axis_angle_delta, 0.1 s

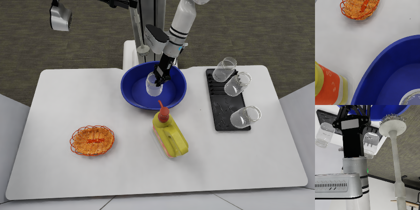R 214 -36 361, -7 94 -34, -95 -16 -25, 15. L 352 37 128, 35 -30 -89, -89 -41 -21, 6. Camera 648 13 650, -36 3 -93, 4 100 2

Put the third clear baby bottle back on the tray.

right position: 0.0 0.0 0.0; rotation: 0.50 -0.02 0.86 0.1; gripper: 0.0
left position: 0.2 0.0 1.4; rotation: -0.09 -0.76 0.65 0.2; gripper: 0.0
